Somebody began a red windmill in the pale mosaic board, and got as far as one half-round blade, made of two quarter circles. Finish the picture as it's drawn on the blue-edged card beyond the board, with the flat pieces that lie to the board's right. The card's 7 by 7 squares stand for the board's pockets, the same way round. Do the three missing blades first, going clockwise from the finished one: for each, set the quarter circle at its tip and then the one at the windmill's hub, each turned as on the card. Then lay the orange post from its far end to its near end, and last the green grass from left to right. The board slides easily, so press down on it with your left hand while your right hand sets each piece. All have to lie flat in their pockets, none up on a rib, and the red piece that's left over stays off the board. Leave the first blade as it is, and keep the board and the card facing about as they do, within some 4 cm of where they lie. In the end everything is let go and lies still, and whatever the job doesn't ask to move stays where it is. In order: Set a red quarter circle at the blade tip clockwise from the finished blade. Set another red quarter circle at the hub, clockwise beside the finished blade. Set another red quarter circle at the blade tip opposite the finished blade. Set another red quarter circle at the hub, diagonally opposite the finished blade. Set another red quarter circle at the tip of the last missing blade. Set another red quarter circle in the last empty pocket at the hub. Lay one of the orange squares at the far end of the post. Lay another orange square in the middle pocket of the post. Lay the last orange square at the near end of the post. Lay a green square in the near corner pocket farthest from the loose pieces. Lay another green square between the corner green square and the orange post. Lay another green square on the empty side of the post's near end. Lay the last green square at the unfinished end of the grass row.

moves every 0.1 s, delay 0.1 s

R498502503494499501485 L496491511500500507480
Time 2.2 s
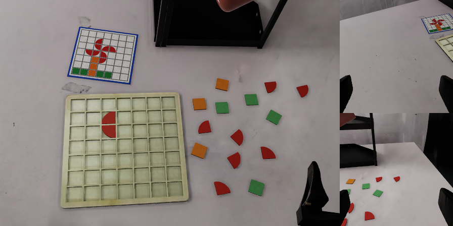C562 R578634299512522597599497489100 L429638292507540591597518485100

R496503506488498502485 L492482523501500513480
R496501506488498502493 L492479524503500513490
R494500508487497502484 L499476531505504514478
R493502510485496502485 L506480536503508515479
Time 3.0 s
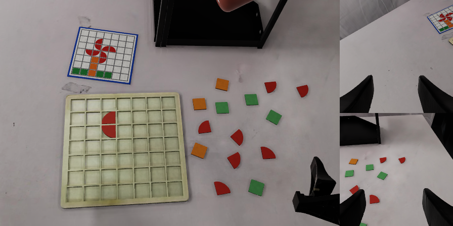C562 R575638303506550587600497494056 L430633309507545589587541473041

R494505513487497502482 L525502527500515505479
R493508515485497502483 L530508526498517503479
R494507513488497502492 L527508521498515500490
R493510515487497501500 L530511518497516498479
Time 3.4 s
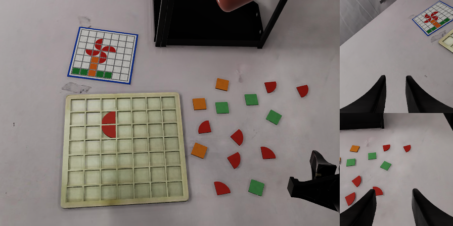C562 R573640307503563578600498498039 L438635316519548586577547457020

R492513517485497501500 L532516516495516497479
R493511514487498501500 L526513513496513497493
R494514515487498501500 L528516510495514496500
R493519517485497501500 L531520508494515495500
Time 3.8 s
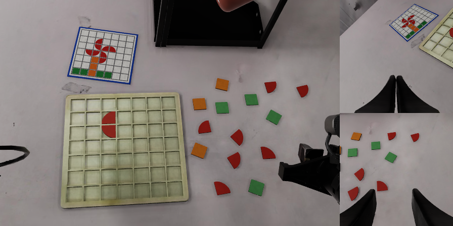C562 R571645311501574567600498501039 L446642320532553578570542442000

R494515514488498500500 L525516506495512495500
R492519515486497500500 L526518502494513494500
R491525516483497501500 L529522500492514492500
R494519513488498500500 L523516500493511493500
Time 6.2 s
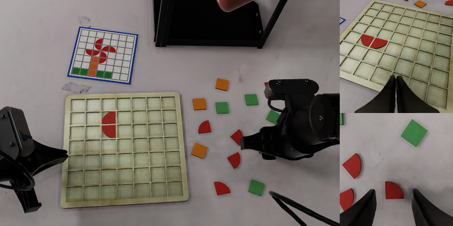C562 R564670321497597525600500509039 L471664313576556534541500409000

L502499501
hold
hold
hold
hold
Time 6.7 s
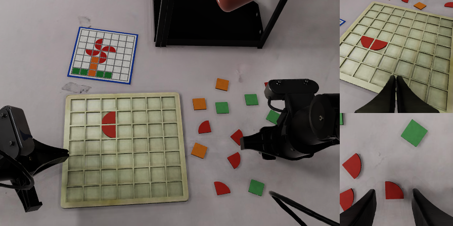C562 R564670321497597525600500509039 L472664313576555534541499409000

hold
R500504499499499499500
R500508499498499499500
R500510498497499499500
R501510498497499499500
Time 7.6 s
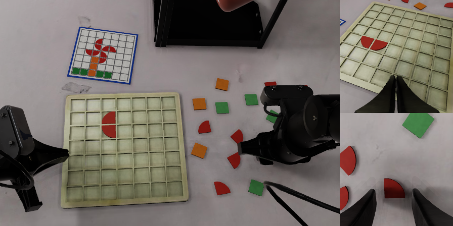C562 R564674318498598519600500509039 L472664313576555534541499409000

R501505501499499499500
R501506500
R501506498498499499500
R501507496498499499500
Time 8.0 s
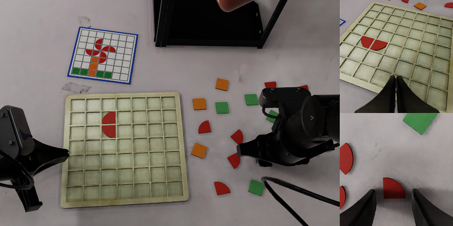C562 R564676318498599516600500509039 L472664313576555534541499409000

R502507494497499499500
R502507493497499499500
R502508493497499499500
R501505496498499499500
R501503499500499499500
R501503498
R501503498
R501503498
R501504498
R501504498
R501503498
R501503498
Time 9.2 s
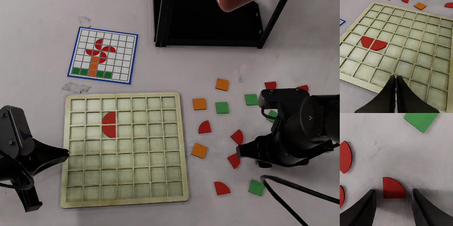C562 R564676318499599516599500510039 L472664313576555534541499409000

R501503499
R501503499
R501502499500500500475 L499509500
R501502499500500500475 L499519500
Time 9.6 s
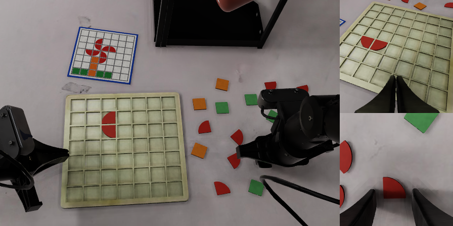C562 R563676318499599516599500511027 L472665313577555533541498409000

R501502499500500500488 L498518500
R501502499499500500492 L498512502
R500501499500500500492 L498508503
R500500500501500500492 L498508503
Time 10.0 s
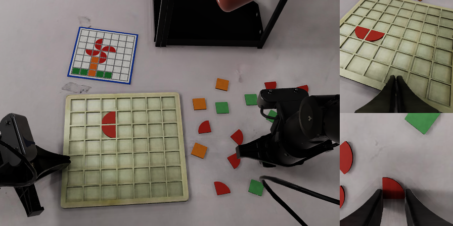C562 R564676318499599516599500511023 L472670312577555532540498408000

R500495503503500500490 L498508503
R500490506505500501490 L498506503
R491486509505501501490 L497507501500499502500
R482482511505501500490 L495508499498499503500
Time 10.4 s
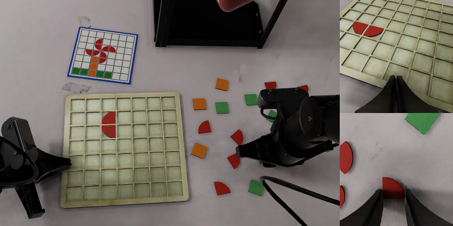C562 R563675318499599517599499511023 L472672312577555532540498408000

R470480513504502500490 L492515495496499506500
R464479513503502500490 L488522491493499509500
R470482509 L487524490493499510500
R469485507 L483530484490499512500
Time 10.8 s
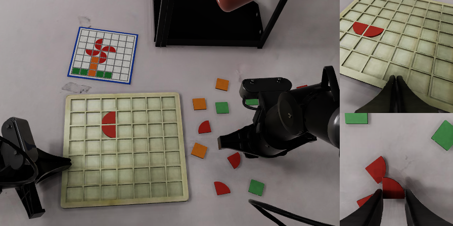C562 R552671322499598521599499511023 L472672312577555532540498408000

R466488507499502500490 L479538479487499516500
R465490507 L476543476486499518500
R462491506497502499490 L476542478486499517500
R461492505497502499490 L476541478487499517500
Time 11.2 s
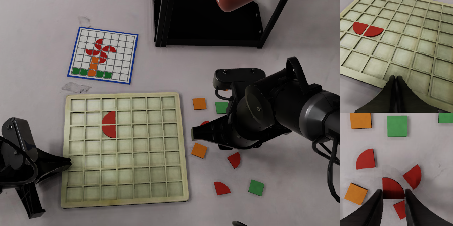C562 R540669324499598520599499510023 L472672312577555532540498408000

R464493505497502499490 L476541479487499517500
R464494505496502499490 L476540478487500517500
R462495504496502498490 L476540479487499517500
R465495504496502498490 L477540479487499517500
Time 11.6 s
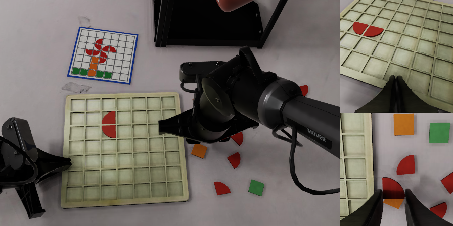C562 R527669325501599516599498510023 L472672312577555532540498408000

R464496504496502498490 L477540478487500517500
R465497504496501498490 L476540479487499517500
R467497503496502498490 L476540479487499517500
R478496501497502499490 L476540479487499517500
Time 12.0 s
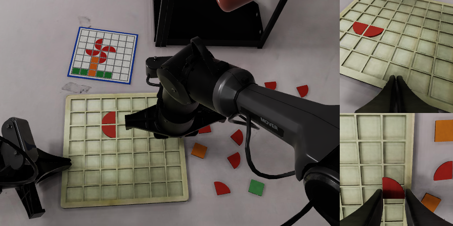C562 R514669326503599512599495511023 L472672312577555532540498408000

R482496500497502499490 L476540479487499517500
R484497501497502499490 L476540479487499517500
R484498501496502499490 L477540479487499517500
R486497500497502499490 L477540479487499517500
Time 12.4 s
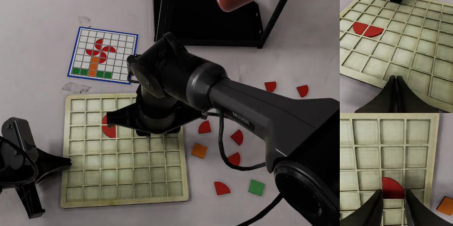C562 R509670327506599509599493510023 L472672312577555532540498408000

R488496499497502499490 L476540479487499517500
R492495499 L476540479487499517500
R493496499 L476540479487499517500
R493497499498502500490 L476540479487499517500
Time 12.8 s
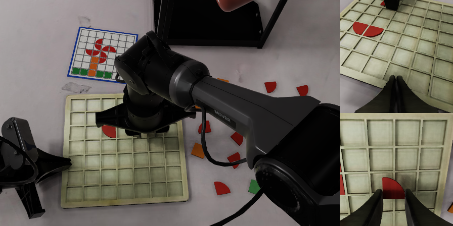C562 R506671327508599507599492511023 L472672312577555532540498408000

R492498499 L476540479487499517500
R491498499497502499490 L476540479487499517500
R493497499 L476540479487499517500
R496495498 L476540479487499517500
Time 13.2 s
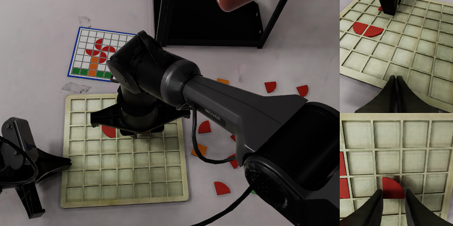C562 R504673327509599505599490510023 L472672312577555532540498408000

R498494498 L477540478487499517500
R498493499 L477540479487499517500
R498493499 L476540479487499517500
R498493499 L476540479487499517500
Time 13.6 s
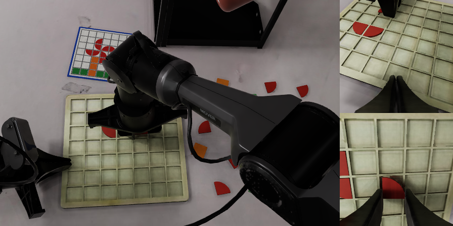C562 R503673327510599505599490510023 L472672312577555532540498408000

R499495499 L476540479487499517500
R499496499 L476540479487499517500
R500496500 L476540479487499517500
R500496501 L476540479487499517500
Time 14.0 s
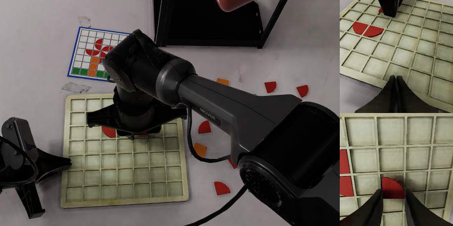C562 R503672326510599503599490509023 L472672312577555532540498408000

R500497501 L476540478487499517500
R500497501 L476540478487499517500
R500498501 L477540478487499517500
L477540478487499517500
L476540479487499517500
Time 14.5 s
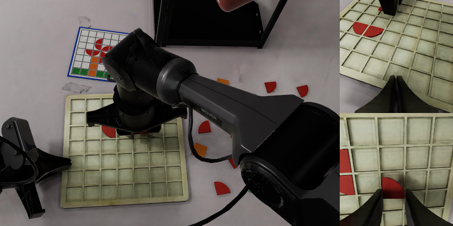C562 R503672326509600504599490509023 L472672312577555532540498408000

L476540479486499517500
L476540479486499517500
R501502501501499501490 L476540479487499517500
R502504501 L476541478487499517500
R502506500 L476541478486499517500
R502507501 L476540478487499517500
R501507501499500500490 L476540479487499517500
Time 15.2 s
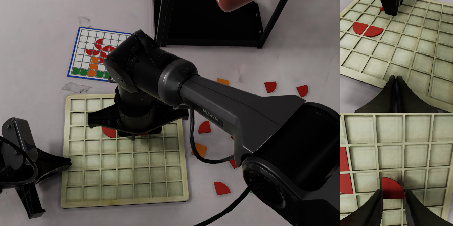C562 R504672326509600504599491509023 L472672312577555532540498408000

R501507501 L477540478487499517500
R501506501 L477540478487499517500
R501506502 L476540479487499517500
R502506502 L476540479486499517500
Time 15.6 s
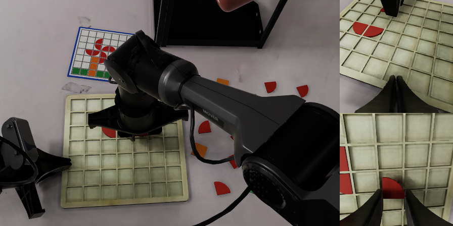C562 R504672326509600503599491509023 L472672312577555532540498408000

R502506501 L476540479486499517500
R501506501 L476540479487499517500
R500505501 L476541478487499517500
R500503500 L476541478487499517500
L476540478487499517500
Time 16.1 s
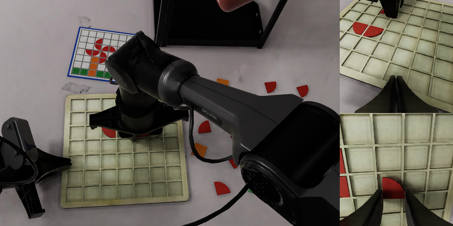C562 R504674326509600503599490509023 L472672312577555532539498408000

L477540479487499517500
L477540479486499517500
R499502499 L476540479486499517500
R498504498499500499490 L476540479487499517500
R496504500 L476540479486499517500
R493502501500500500490 L476541478486499517500
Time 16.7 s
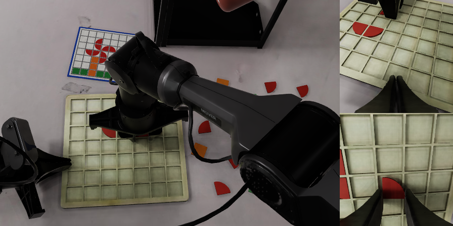C562 R503674326509600503599491509023 L472672312577555532539498408000

R492501502500500501490 L476541478486499517500
R491500502501500502490 L476541478487499517500
R492501502 L476540479487499517500
R493500504502500502490 L476540479487499517500
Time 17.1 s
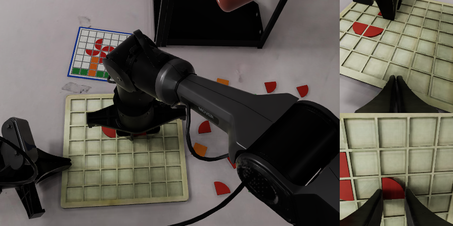C562 R503674326509600503599491509023 L472672312577555532539498408000

R493499507503500502490 L477540479486499517500
R493499507503500502490 L477540478487499517500
R493499507503500502490 L476540479487499517500
R493500506503500502490 L476540478487499517500
R493499506503500502490 L476540479486499517500
R494499506503500502490 L476540478486499517500
R493499506503499502490 L476541479486499517500
R494499506503499502490 L476541478486499517500
R494499505503499502490 L476541478487499517500
R497499502501499501516 L477540478487499517500
R500499498499500500516 L477540478487499517500
R501498498499500500510 L476540478487499517500
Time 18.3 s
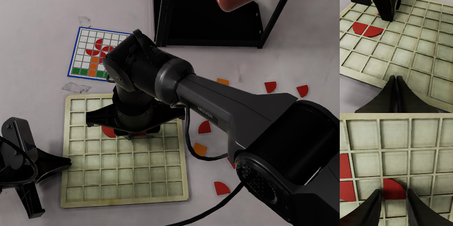C562 R501674328506600505599493509037 L472672312577555532540498408000

R505498494498500498500 L476540478487499517500
R506493493497500498500 L476540478487499517500
R506489493497500498500 L476540478486499517500
R513486496501499500500 L476540478486499517500
R522483498504498501500 L476541478486499517500
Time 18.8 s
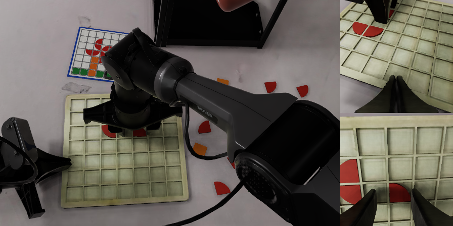C562 R501673328506600505599494509037 L472672312577555532540498408000

R536485499506497502500 L476541478486499517500
R544489503507496503500 L476541478487499517500
R538493502505496502500 L477540478487499517500
R539497501504496501500 L477540478487499517500
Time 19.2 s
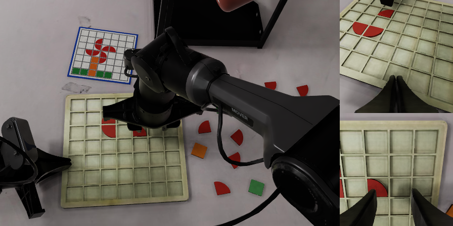C562 R511670330500599513599499511037 L472672312577555532540498408000

R541499499504497500500 L476540479487499517500
R542501498504497500500 L476540478486499517500
R538502498503497500500 L476540479486499517500
R532503497502497500500 L476540478487499517500
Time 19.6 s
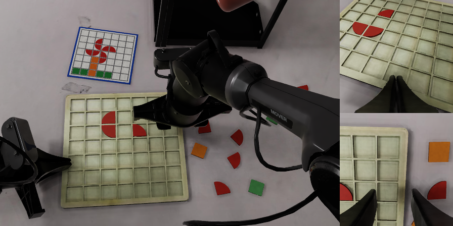C562 R522670332497598518599501514037 L472672312577555532539498408000

R526503496 L476541478486499517500
R522503494500498499500 L476541478486499517500
R517502493 L476541478487499517500
R515502492 L477540478487499517500
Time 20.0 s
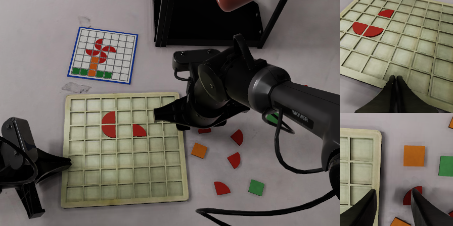C562 R528672333496598521599501517037 L472672312577555532539498408000

R513502492 L477540478487499517500
R512503491498499500500 L476540479487499517500
R512503491 L476540479486499517500
R512503491 L476540479486499517500
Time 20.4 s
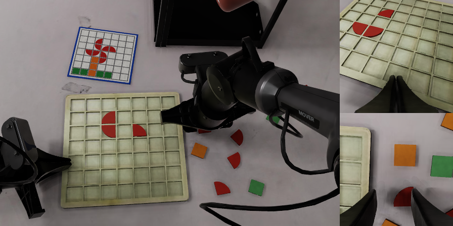C562 R531674333495598521598501518037 L472672312577555532539498408000

R509501491 L476540478487499517500
R507500491 L476541478487499517500
R505499491 L476541478487499517500
R505498491 L477540478486499517500
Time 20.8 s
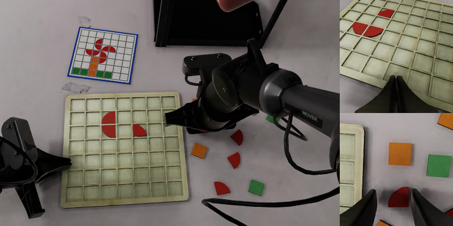C562 R532674333495598521598501518037 L472672312577555532539498408000

R505498492 L477540478486499517500
R505498492 L476540479487499517500
R505499492 L476541478486499517500
R504500493 L476541478486499517500
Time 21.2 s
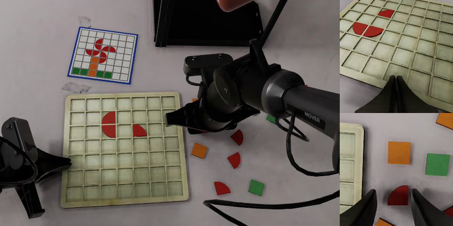C562 R532674333494598521598502518037 L472672312577555532539498408000

R503501495 L476540479487499517500
R502501497 L476540479487499517500
L476540478487499517500
L476540478487499517500
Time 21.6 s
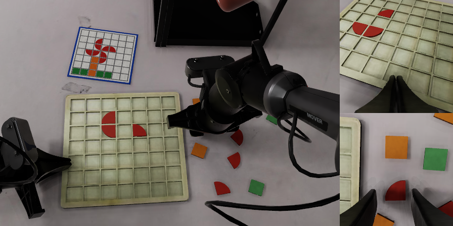C562 R533674331495598519598501518037 L472672312577555532539498408000

L477540478486499517500
L477540478486499517500
R500502500 L476541478486499517500
R500503499499500499500 L476541478486499517500
R500505498 L476541478486499517500
R501507498498500499500 L476540478487499517500
R502512494496500498500 L476540479487499517500
R505518490494500497500 L476540478486499517500
R503513494496500498500 L477540478486499517500
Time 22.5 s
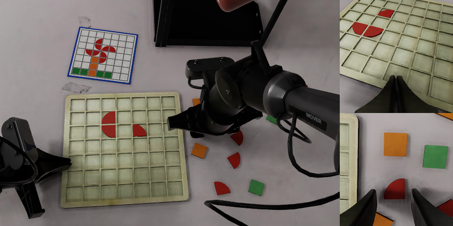C562 R534675330496598518598501518037 L472672312577555532539498408000

R500506499 L476541478486499517500
R500504500499500499476 L476541478486499517500
R500503500500500499476 L476541478486499517500
R499503501500500500488 L476540478486499517500
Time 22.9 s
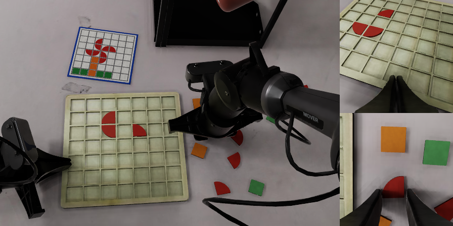C562 R534676330497599517598500518023 L472672312577555532539498408000

R499504501500500500492 L477540478487499517500
R499503501500500500492 L477541478486499517500
R499501501500500500492 L476541478486499517500
R498496503502500501490 L476540479487499517500
R497491506503500501490 L476540479487499517500
R488485505503501503490 L476540478486499517500
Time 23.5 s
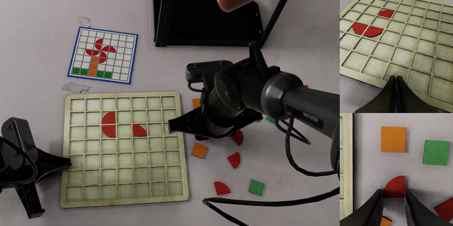C562 R534676330497599517598500518023 L472672312577555532539498408000

R480481505502501504490 L476541478486499517500
R467480504501502505490 L476541478486499517500
R458481501499502506490 L477541478486499517500
R465486499499502505490 L477540478487499517500
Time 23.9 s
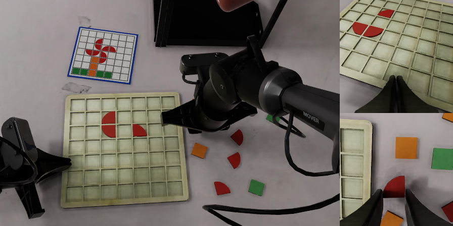C562 R527670331493598518599504517023 L472672312577555532539498408000

R464491498497502504490 L476540478487499517500
R460495496495502503490 L476540479487499517500
R461497496495503503490 L476540478486499517500
R458499494494502502490 L476540478486499517500
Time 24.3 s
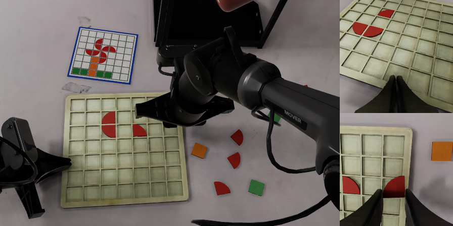C562 R515667330489598515599508515023 L472672312577555532539498408000

R457501493494502502490 L476541478486499517500
R461502494494502502490 L476541478486499517500
R466505494494503501490 L477541478486499517500
R470507494494503501490 L477540478487499517500
